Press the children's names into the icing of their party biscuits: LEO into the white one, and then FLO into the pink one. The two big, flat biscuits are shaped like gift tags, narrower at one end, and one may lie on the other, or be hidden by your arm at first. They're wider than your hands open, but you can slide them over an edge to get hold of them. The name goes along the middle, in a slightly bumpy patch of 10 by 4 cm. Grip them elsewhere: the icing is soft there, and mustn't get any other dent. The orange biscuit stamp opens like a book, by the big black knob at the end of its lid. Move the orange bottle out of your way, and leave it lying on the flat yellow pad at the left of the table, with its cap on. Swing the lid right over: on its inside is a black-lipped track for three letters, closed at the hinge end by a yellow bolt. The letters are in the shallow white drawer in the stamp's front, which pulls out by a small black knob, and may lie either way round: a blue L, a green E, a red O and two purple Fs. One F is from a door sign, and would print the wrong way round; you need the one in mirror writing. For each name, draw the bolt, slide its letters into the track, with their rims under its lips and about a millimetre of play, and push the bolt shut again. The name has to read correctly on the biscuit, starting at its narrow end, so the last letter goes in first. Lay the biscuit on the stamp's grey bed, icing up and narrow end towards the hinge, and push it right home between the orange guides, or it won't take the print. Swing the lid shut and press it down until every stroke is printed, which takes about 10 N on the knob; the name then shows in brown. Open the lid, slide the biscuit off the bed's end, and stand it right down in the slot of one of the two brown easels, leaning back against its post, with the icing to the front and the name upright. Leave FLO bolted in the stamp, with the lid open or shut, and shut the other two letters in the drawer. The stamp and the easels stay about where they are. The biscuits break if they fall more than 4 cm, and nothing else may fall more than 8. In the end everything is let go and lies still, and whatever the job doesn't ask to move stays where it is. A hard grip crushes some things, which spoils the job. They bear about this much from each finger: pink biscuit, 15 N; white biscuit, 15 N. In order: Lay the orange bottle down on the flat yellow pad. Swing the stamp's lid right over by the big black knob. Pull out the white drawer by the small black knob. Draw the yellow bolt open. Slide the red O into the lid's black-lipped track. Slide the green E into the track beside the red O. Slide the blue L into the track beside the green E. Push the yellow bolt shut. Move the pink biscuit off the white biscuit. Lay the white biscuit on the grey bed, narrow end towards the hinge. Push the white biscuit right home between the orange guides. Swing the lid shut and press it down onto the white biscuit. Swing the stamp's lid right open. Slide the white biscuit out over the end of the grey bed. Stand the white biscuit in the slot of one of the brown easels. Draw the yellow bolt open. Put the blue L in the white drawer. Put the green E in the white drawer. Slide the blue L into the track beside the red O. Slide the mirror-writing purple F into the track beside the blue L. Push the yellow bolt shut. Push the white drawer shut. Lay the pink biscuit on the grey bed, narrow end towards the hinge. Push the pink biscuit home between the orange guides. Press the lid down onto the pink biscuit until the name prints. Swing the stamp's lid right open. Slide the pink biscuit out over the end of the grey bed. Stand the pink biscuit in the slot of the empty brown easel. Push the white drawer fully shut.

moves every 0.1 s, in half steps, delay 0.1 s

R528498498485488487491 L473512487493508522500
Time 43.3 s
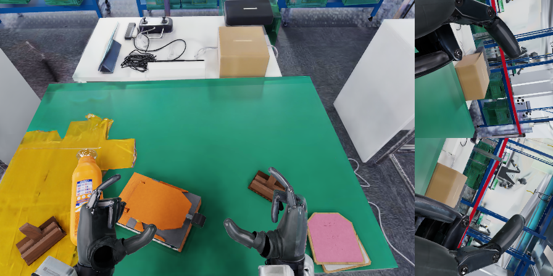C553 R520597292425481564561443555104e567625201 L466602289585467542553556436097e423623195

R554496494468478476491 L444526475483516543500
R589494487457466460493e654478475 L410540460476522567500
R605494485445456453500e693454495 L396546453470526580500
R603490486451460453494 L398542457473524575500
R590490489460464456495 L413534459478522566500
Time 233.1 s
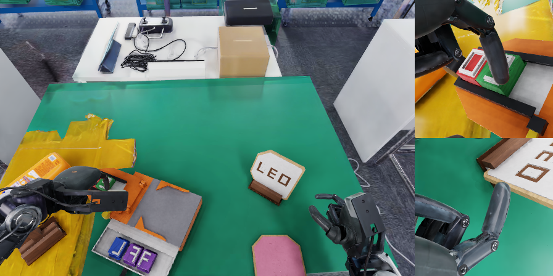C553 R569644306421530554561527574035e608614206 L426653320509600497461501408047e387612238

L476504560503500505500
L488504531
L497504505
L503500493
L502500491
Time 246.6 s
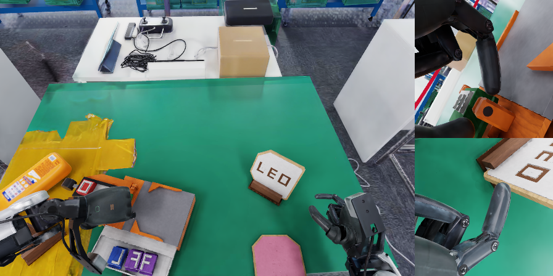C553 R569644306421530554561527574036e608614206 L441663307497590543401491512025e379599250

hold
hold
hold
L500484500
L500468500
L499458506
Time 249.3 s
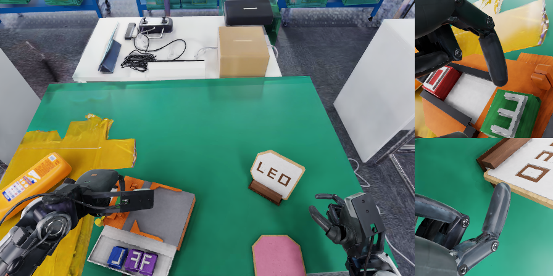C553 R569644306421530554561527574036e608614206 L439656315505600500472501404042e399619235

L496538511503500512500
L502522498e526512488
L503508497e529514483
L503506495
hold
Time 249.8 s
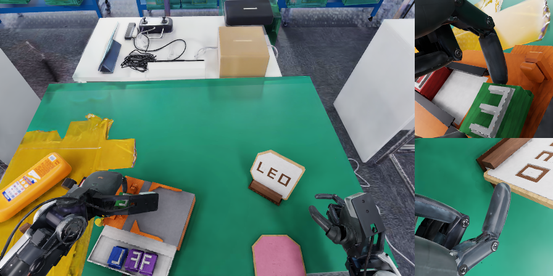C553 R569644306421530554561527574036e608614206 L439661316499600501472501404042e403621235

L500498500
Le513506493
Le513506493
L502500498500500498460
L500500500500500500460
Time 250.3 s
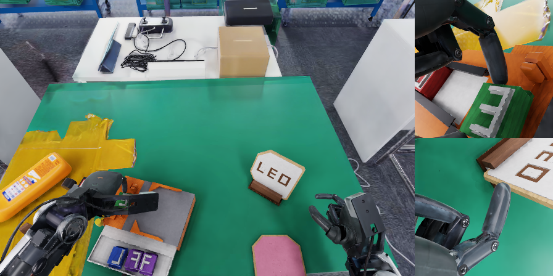C553 R569644306421530554561527574036e608614206 L440661316500600501472501404040e405621234

L498500500500500502464
L498500500500500502464
L500500500500500500465
hold
hold
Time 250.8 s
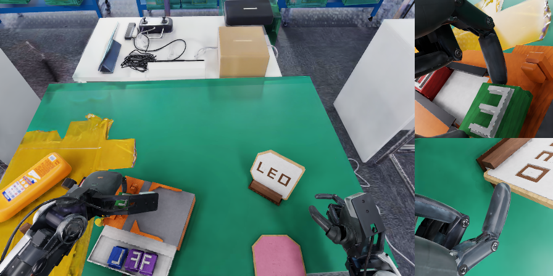C553 R569644306421530554561527574036e608614206 L439661316499600501472501404040e405621234

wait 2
L495462503
L491426508
L491398498
L492388483e529506500
L484386446503506497490e527514476
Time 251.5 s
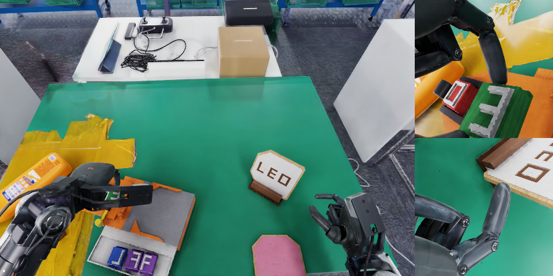C553 R569644306421530554561527574036e608614206 L437643314498600500472500404040e403621232

L473388412503512495490
L461454396503514497490
L453518396504514499490
L464590408496510501490
L473628432e437478387
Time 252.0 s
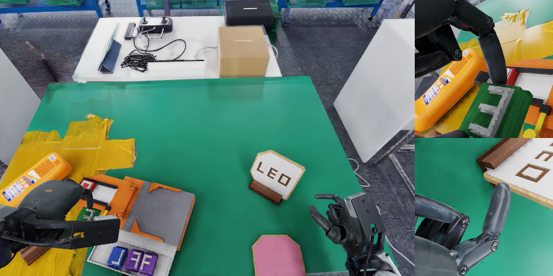C553 R569644306421530554561527574036e608614206 L430636291502600504462504408040e395621218

L486650456495504503490e471486424
L495650478
L498602490
L498556492
L500512502
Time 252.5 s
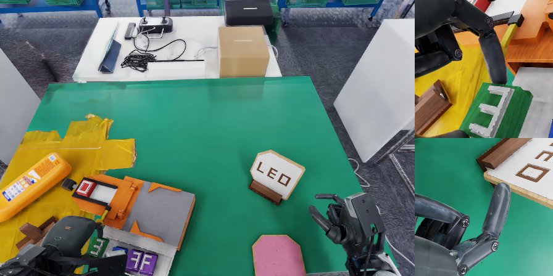C553 R569644306421530554561527574036e608614206 L428665286501600502460502408040e389619205

L503490503
L501486506
L499494504
hold
hold
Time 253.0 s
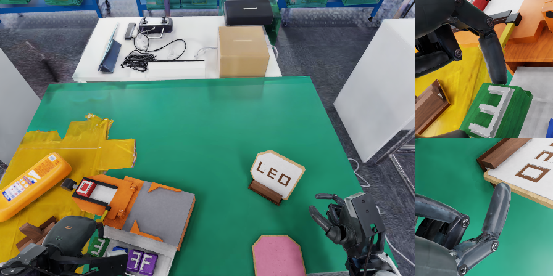C553 R569644306421530554561527574036e608614206 L428664286501600501460502408040e390619206

L500530502
L500560502
L502544498
L502510498
L502500498
L502498498
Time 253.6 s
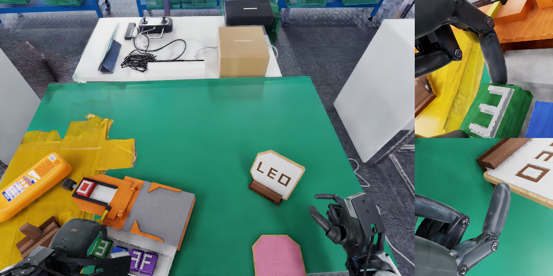C553 R569644306421530554561527574036e608614206 L428671286501600502460502408040e390620206

hold
hold
L500502500500500500517
L500502500500500500517
L500500500500500500513
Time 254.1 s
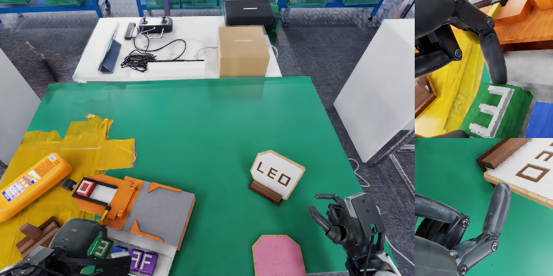C553 R569644306421530554561527574036e608614206 L428671286501600502460502408045e390620206

L500500500500500500505
hold
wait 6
L502480498
L502460498
L517448492499498494500
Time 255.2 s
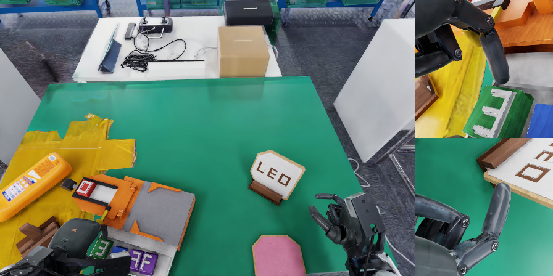C553 R569644306421530554561527574036e608614206 L429667286501600501460502408047e392620205

L531448483496494491500
L559482469490482473500
L575518459484470456500
L539522473489484476500
L497508497498500500500
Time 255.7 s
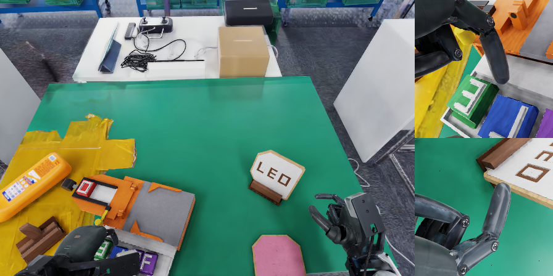C553 R569644306421530554561527574036e608614206 L441664279523597494474500404047e399622199

L487500507503502505500e502502502
L495500503e508502498
hold
hold
hold
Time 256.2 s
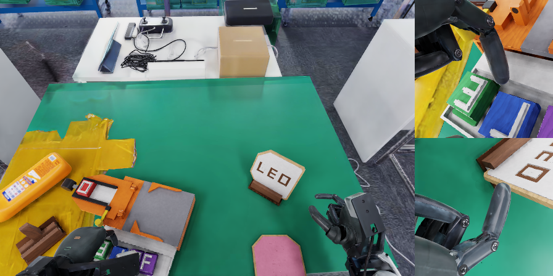C553 R569644306421530554561527574036e608614206 L439664280520598496473501404047e401623199

L509524504500494500500
L521548510500486500500
L515540505498492498500
L502520500
L496506501
L496502501
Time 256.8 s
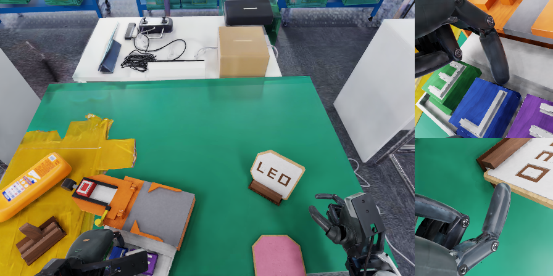C553 R569644306421530554561527574036e608614206 L441671281521598496478501402047e404624199

hold
L496498501e509502496
Le509502496
hold
L502500500500500500460
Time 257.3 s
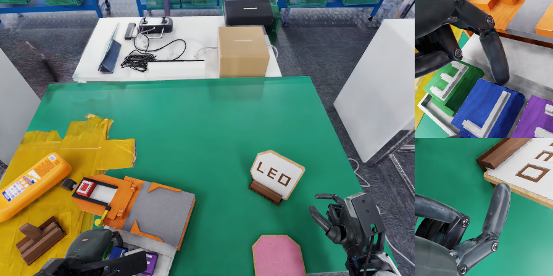C553 R569644306421530554561527574036e608614206 L441671281521598496478501402047e405624199

L500500500500500500460
L500500500500500500464
L500500500500500500464
L500500500500500500464
hold
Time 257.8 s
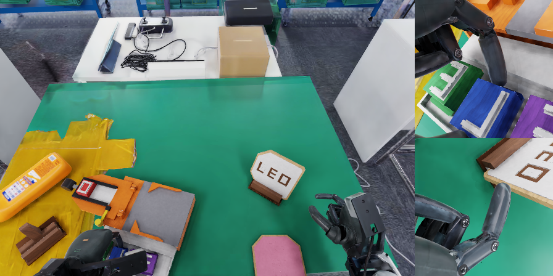C553 R569644306421530554561527574036e608614206 L441671281521598496478501402040e405624198

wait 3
L500480500
L500462500
L500434510
L499416516
L495404560504502499490
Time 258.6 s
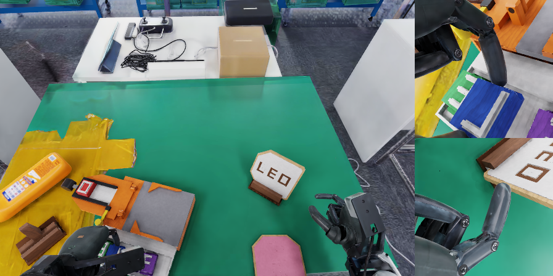C553 R569644306421530554561527574036e608614206 L441659282521598495478500403040e406624203

L490406596504504501490e537514606
L487440628506504501490e528504629
L490480635504504499490
L486516624500504502490
L487534611
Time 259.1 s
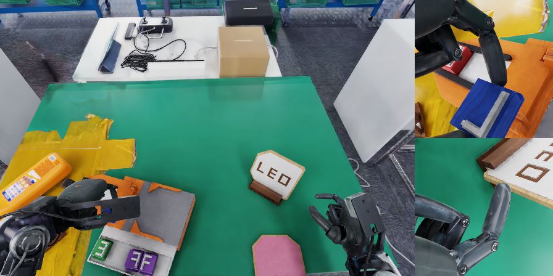C553 R569644306421530554561527574036e608614206 L439649310521598495473501404040e410624225

L490534568
L495524532500502502490
L498512502
L498500490
L498498490
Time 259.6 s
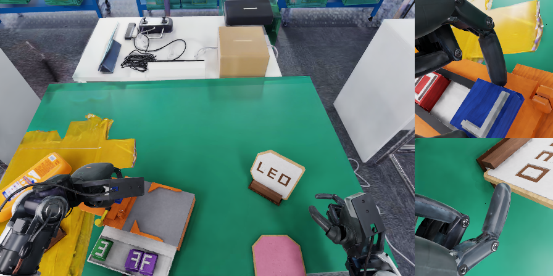C553 R569644306421530554561527574037e608614206 L438654318520598495472501404040e408621235

L497500497
hold
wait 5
L498528500498498498490
L498558502
L500544498
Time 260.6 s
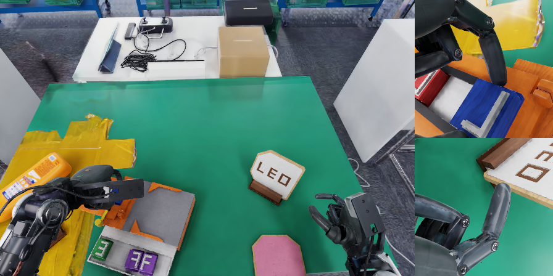C553 R569644306421530554561527574037e608614206 L437660318521598495473501404040e408622235

L501516496
L502502498
L500500498
hold
hold
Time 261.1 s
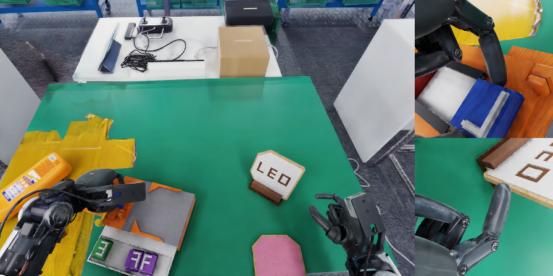C553 R569644306421530554561527574037e608614206 L437661318521598495473500404040e407621235

L483500506
L463498510
L450498515
L452498514
L448498517
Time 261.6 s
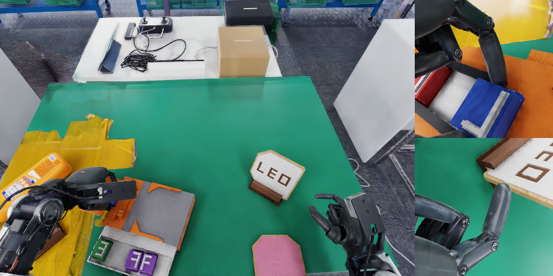C553 R569644306421530554561527574037e608614206 L429661320521598494473500404040e403620236

L448498517
L452498516501500504490
L458498515
L472498510
L481498508
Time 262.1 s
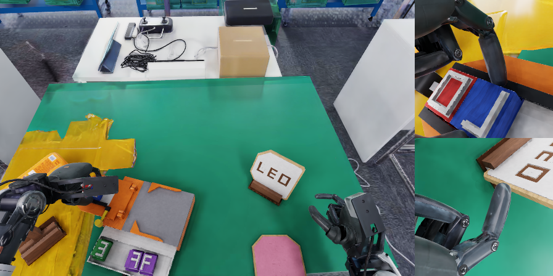C553 R569644306421530554561527574037e608614206 L418661323519598494473500404040e398617239

L495498503
L500498502
hold
hold
L500498502502498500514
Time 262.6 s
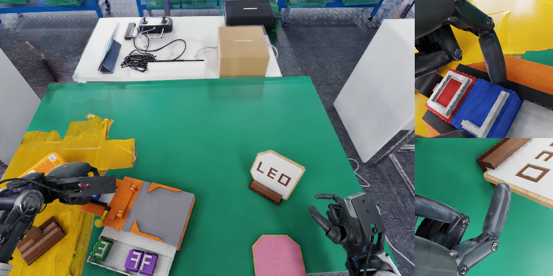C553 R569644306421530554561527574037e608614206 L418661323519598494473500404040e397617239

L500498502502498500513
L500498502500500500509
hold
hold
hold
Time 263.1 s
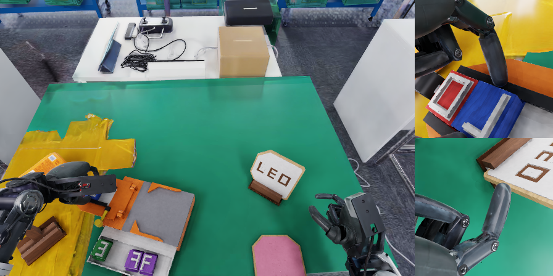C553 R569644306421530554561527574037e608614206 L418661323519598494473500404043e397617238

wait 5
L500480500
L502462498
L511448483
L519444465
L560482409502498500500
L595518361502496500500
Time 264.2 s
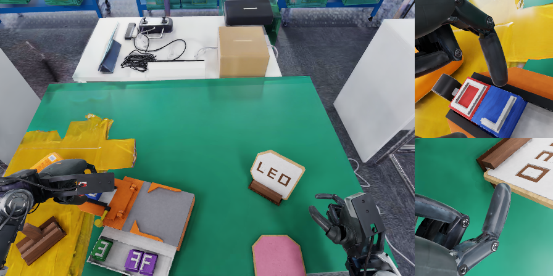C553 R569644306421530554561527574037e608614206 L424650315519598497474502403043e400620230

L597534354497498497505
L579524381497498497505
L566524398498498498505
L566526400500498498500
L556536410
